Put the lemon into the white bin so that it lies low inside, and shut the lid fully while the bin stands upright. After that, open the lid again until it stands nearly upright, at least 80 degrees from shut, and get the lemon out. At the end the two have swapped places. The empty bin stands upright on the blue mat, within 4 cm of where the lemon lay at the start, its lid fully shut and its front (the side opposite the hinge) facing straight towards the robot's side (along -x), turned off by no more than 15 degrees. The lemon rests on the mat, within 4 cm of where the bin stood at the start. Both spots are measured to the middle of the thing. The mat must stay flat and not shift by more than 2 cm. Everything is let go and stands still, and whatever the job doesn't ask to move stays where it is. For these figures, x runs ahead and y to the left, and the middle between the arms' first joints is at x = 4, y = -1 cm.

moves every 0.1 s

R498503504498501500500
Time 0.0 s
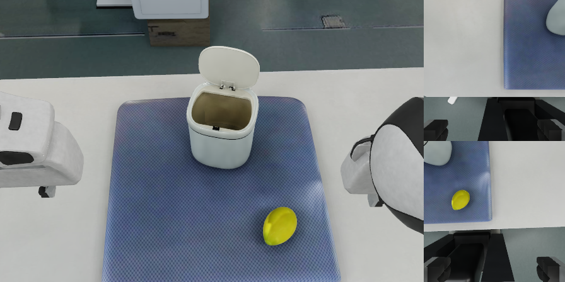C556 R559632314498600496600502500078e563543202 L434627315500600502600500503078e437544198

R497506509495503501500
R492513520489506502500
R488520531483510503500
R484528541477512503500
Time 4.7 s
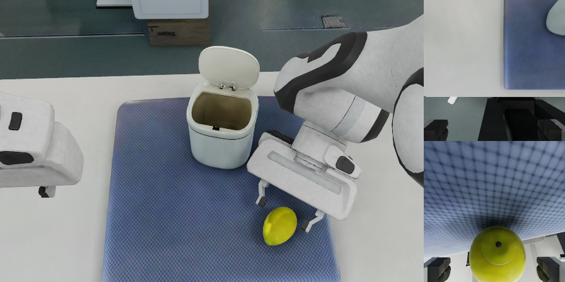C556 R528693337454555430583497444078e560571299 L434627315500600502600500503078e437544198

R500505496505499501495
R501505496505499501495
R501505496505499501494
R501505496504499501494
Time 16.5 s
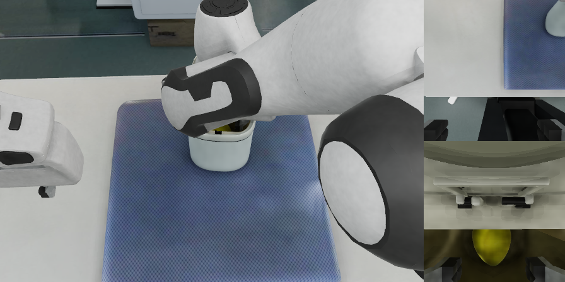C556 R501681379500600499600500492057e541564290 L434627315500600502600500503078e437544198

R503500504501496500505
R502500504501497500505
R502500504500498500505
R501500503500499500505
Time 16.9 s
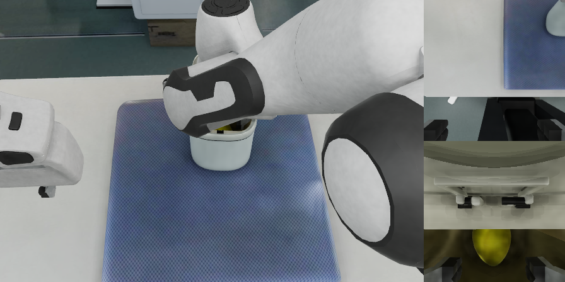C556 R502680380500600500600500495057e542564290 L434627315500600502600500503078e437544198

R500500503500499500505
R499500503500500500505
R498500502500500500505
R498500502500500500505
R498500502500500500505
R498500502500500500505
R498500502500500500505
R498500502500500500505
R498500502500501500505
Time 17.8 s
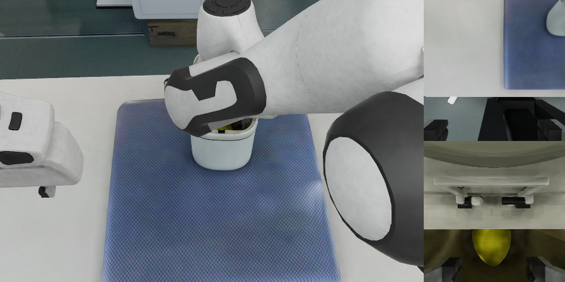C556 R502681380500600500600500496057e542564290 L434627315500600502600500503078e437544198

R499500502500501500505
R499500501500501500505
R499500501500501500505
R499500500500501500505
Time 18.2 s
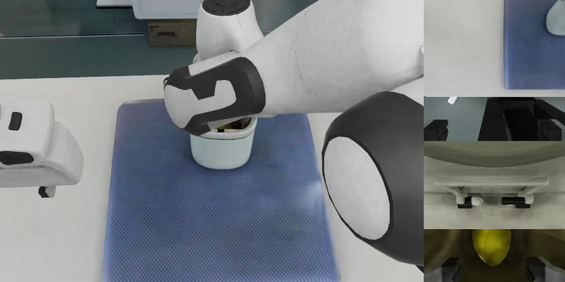C556 R502681381500600500600500496057e542564291 L434627315500600502600500503078e437544198

R500500500500501500505
R500500499500501500505
R500500499500501500505
R500500499500501500495
R500500499500501500495
R500500499500501500495
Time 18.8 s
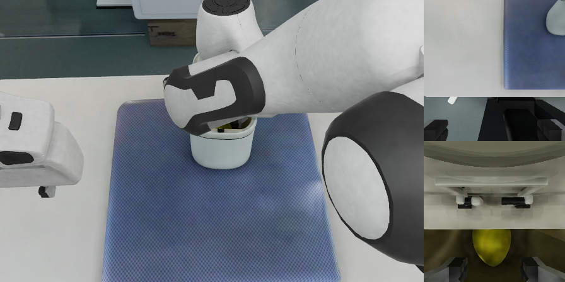C556 R502681381500600500600500496049e542564291 L434627315500600502600500503078e437544198

hold
R500500499500500500496
R500500500
hold
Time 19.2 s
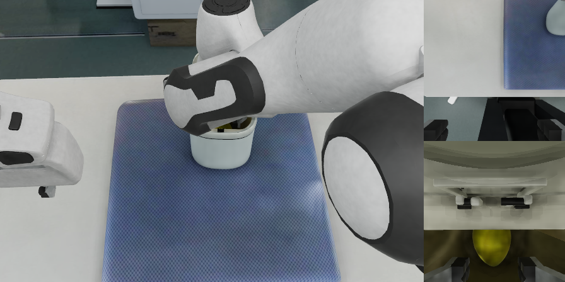C556 R502681381500600500600500496045e542564291 L434627315500600502600500503078e437544198

hold
hold
hold
R500494500500500500495 L502502506498498499500
R500488499500500500495 L505505511496496498500
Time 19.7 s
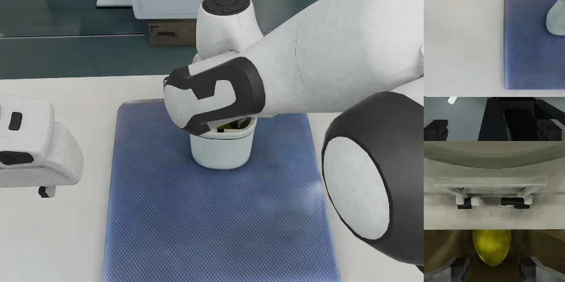C556 R501680381500600500600500496040e542564290 L435627315500600502600500503078e437544199

R500472498500500500494 L510511525492490496500
R500457497500500500494 L516517539487485494500
R501439494499500500494 L521523552483481492500
R502426491499500500494 L524527561479479491500
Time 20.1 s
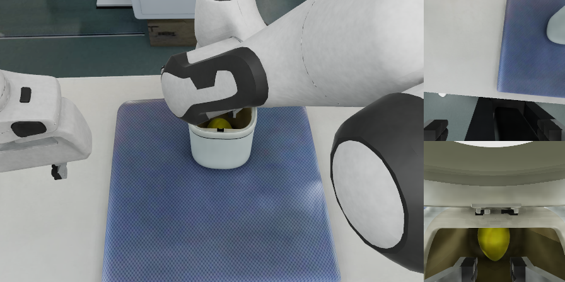C556 R501672382499600502600501496029e543561287 L437630322507600495598494517078e437540212

R502418489498500500495 L526530566477478491496
R502415488498500500494 L527531568476478491500
R503420495498500500494 L528531569476478491500
R504426503499499500494 L529530569476478491500
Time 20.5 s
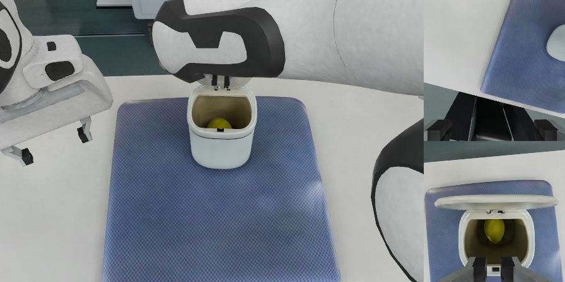C556 R501649382500600503600500495011e545553279 L443637339520596479591489539072e436538240

R506444524503499499495 L529529568477478491500
R507460542507499499495 L528528568477478491500
R510488555510499498495 L527528568478478491496
R511510564511498497500 L526528568478478491500
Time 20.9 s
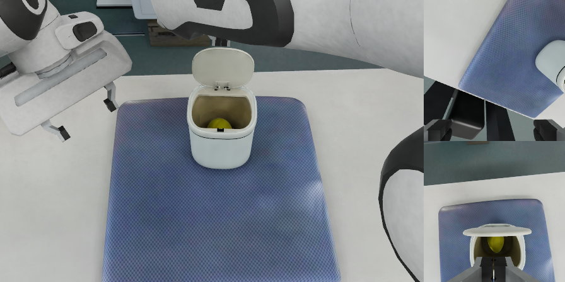C556 R501636392499599511600501494002e545553279 L451644356536588468579490560067e436545265

R509532552508498497496 L524528568478478491500
R506545538505498498500 L523528567478478490505
R503542510503498498500 L522528564480481491500
R501532489502498499500 L522529561482483492500
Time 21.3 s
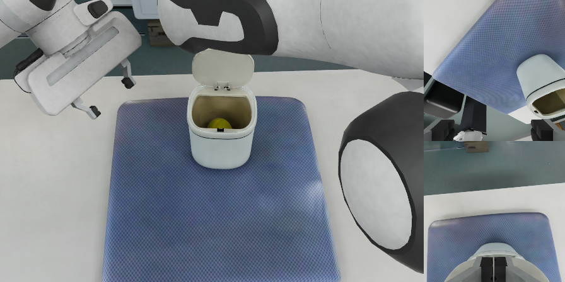C556 R502649401500599516600501495001e543560287 L457651373551577462564495577067e435557285

R500520469 L523529553487488494500
R500512455501499499507 L524528547490492496500
R501513446 L525528540493496498500
R502516441 L526527537495498498500
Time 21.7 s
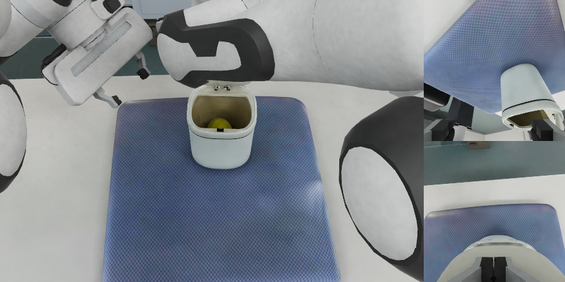C556 R500656393500599516600501495001e543558285 L462659384557572461558498582067e434569297

R504520444 L526527535496499499500
R505523449 L526527533497499499500
R507520461 L526525529
R507516471 L526523526
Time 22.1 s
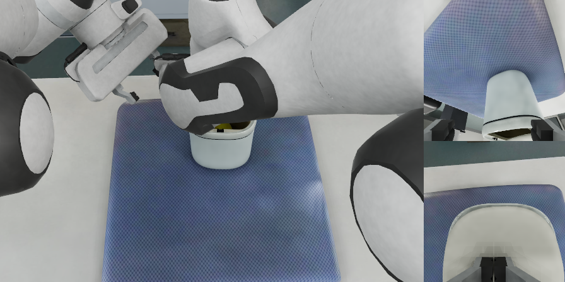C556 R499664382500599515600501496001e543555281 L467665391558572461557499582067e435578303

R507509481 L525518519
R507503487 L525513514
R507494489 L524509508
R507488489 L523507505
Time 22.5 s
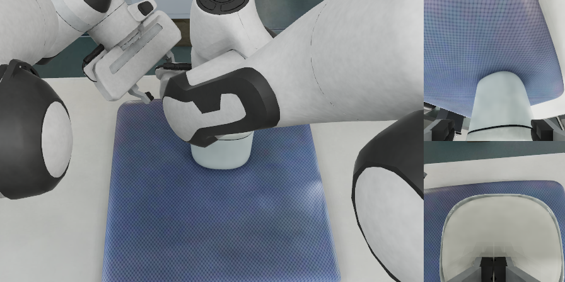C556 R500666379499599516600501496001e543555281 L474670395558571460558499582067e438584306

R505484484499500498500 L523506504
R504480479498500499500 L523506504
R501483470495500499500 L523507504
R500487461491500499500 L523508504
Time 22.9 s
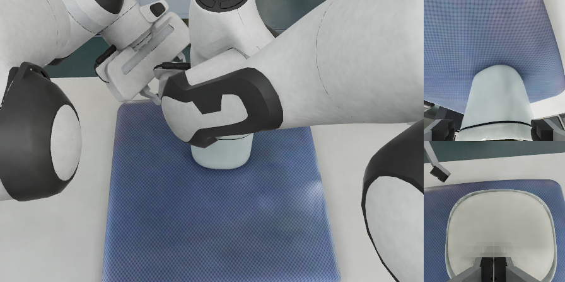C556 R499664376500599515600501496001e544553278 L480670394558571459559500581067e440585306

R499494461491500499500 L519508505
R500500464492500500500 L516508506
R502502474494500500500 L511507507
R504503481496500500500 L508506507
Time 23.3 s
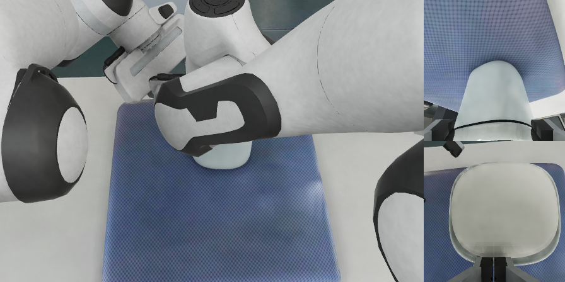C556 R498665369500600509600500495001e544551276 L483670394557571458559500581067e441585306

R505500486497500499500 L506506507
R505497489 L506505507
R504496491 L506505507
R504495492 L506505507
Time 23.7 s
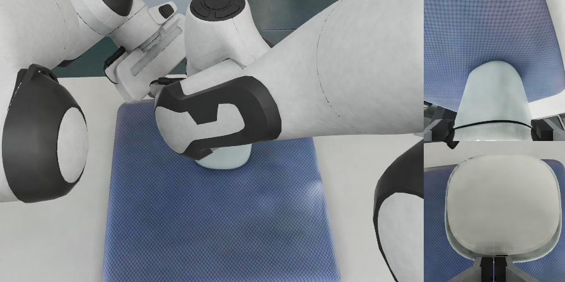C556 R499666368500600508600500495001e544551276 L483671394558571459558500581067e441586306

R504495492 L506505506
R504495492 L505504505
R503495493 L503503503
R502496495 L501501502
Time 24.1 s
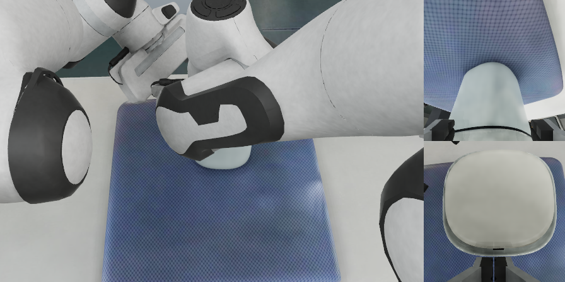C556 R499665367501600507600499495001e544551275 L484672396558570460557500582067e441588307

R501498497
L499498500
L499498499
R500502502 L499499498
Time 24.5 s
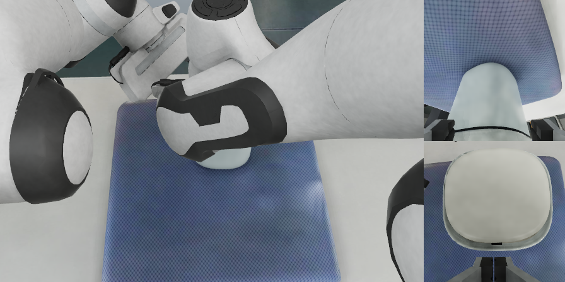C556 R500664366501600507600499495001e545550274 L484672396558571460557500582067e441588307

R500501502 L499499498
R500501502 L499499498
R500501502 L499499498
R500501502 L499499498
R500501502 L499499498
R499501502 L499499498
R499501502 L499499498
R499501502 L499499498
R499501502 L499499498
R499501502 L499499498
R499501502 L499499498
R499501502 L499499498
R499501502 L499499498
R499501502 L499499498
R499500502 L499499499
L499498499
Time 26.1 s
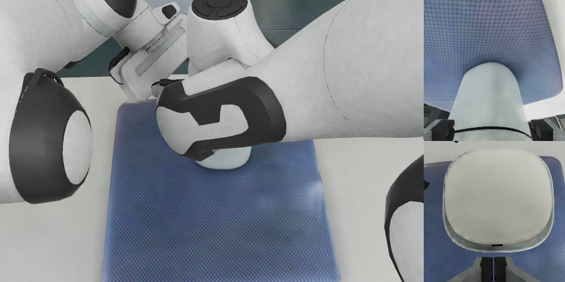C556 R500665366501600507600499496001e545550274 L484672396558571460557500582067e441588307

hold
hold
hold
hold
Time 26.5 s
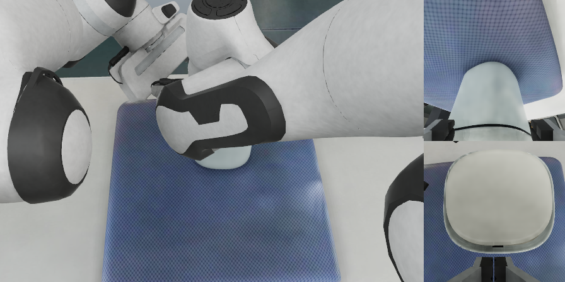C556 R499665366501600507600499496001e544550275 L484672395558571460557500582067e441587307

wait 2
R500502500 L500501500
R500503501500499500500 L501501499
R500506502500498500500 L503501497
R500509504 L504500495
R500510504 L505500494
R500510504 L507499494
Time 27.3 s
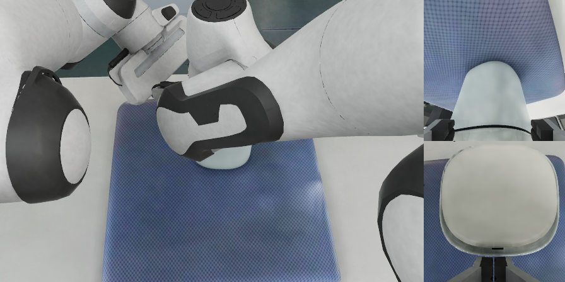C556 R500667366501600506600499497001e544551276 L484672394558570459557501582067e441586307

R499510504 L508499494
R499510503 L510500494
R499508503 L509501495
R499507503 L509501497
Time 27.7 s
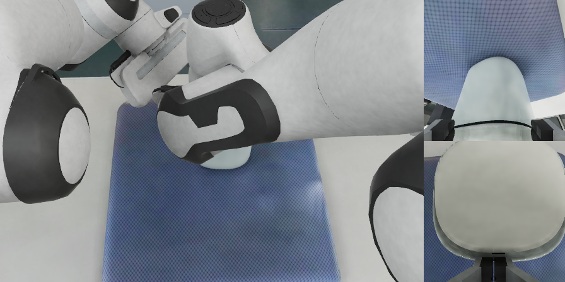C556 R499669366501600505600499497001e544552277 L485671392558570458557502582067e442585306

R500504503 L507501499
R500504503 L506501501
R500504503 L505501502
R500504503 L505502502
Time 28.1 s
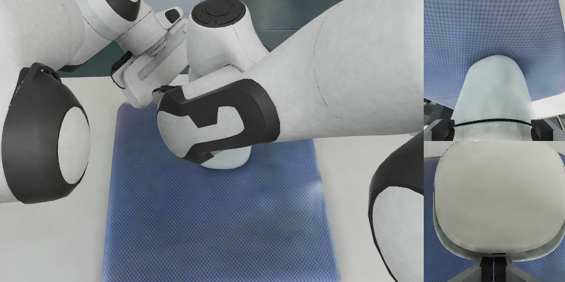C556 R499669367501600505600499497001e544552277 L486671392558570459557502582067e442584306

R500504503 L505502502
R500504503 L504501501
R500504502 L502500501
R501504501
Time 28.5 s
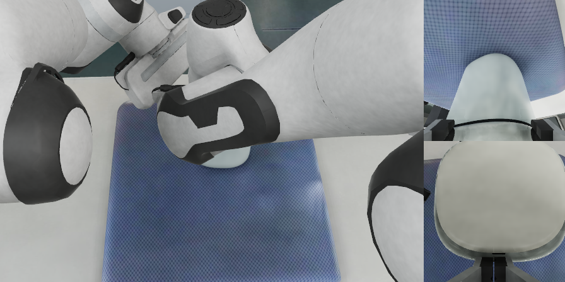C556 R499669367500600506600500497001e544552277 L487672392558571460557500582067e442584306

R501504500
R501504500
R502504499
R502504499
R501503504 L501501501
R501503509 L502501501
R501503512 L502501501
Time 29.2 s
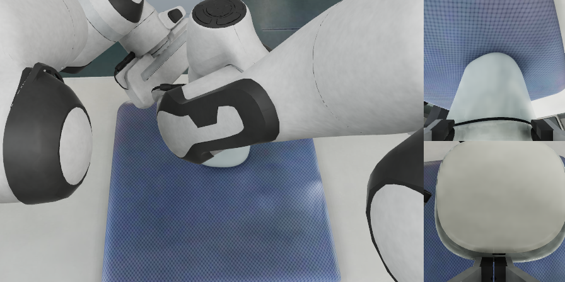C556 R499669368500600507600500497001e544553278 L487672392558571460557500582067e442584305

R501503514 L502501501
R502503514 L503501500
R502503514 L503501499
R502502512 L503501498
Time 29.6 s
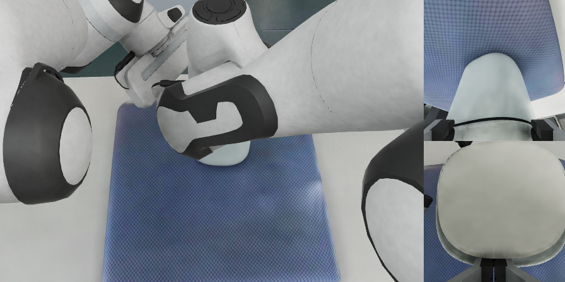C556 R499669370500600507600501497001e543553279 L487672393558571461556499583067e442584305

R502502512 L503501498
R502501511500499499500 L503501497
R502500511501499499500 L503501497
R502497510503499499500 L503501496
R502494510505499499500 L503501496
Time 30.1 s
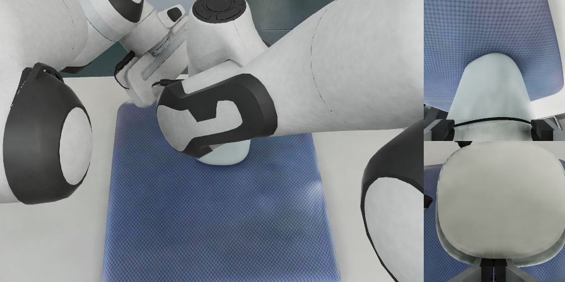C556 R499669370500600507600500497001e543553279 L487672393558572462556499583067e442584305

R502489510507499499500 L503501496
R502483510509499499500 L503501496
R502476510509500499500 L503501495
R501469510509501499500 L504501494
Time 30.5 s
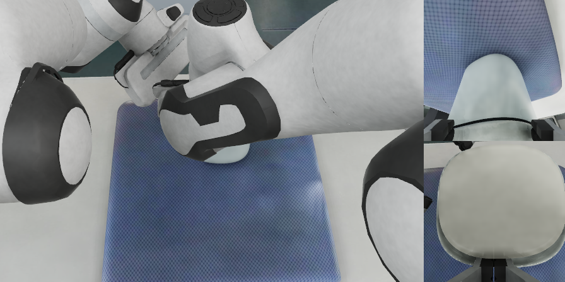C556 R499668371500599510600500499001e544553278 L487672394559572463555498583067e442584305

R500462512508502500500 L504502494497501500500
R499458514507502500500 L505501493497501500500
R500459514506502500500 L505501492497501499500
R501461513504502499500 L505501492496502499500
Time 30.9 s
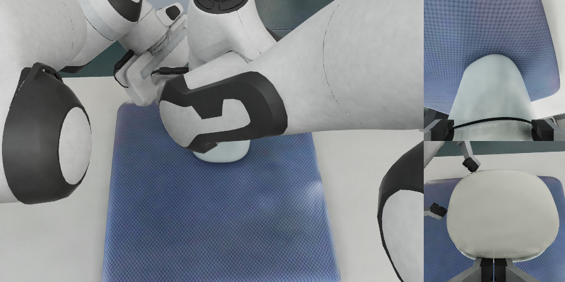C556 R499661374499599515600501500001e545551276 L487672395559572463555498584068e442584305

R501466502504502499500 L505501491496502499500
R501469489503502498500 L504501492496502500500
R501482477504502498500 L504501493497502500500
R501491468505502497500 L502502496
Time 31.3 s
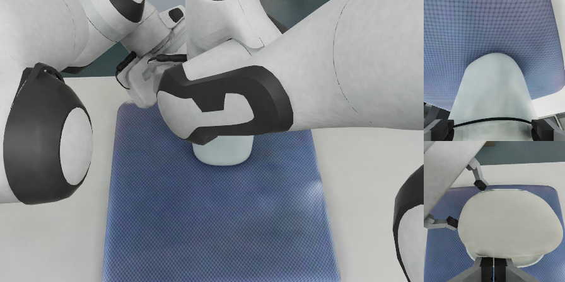C556 R498655374499598519600501500001e545549273 L488672392559571460557499582068e443584305

R502504469506503498500 L497502503
R504514474507503498500 L491501510
R506516488507503499500 L480501516
R507515500508503499500 L470501522
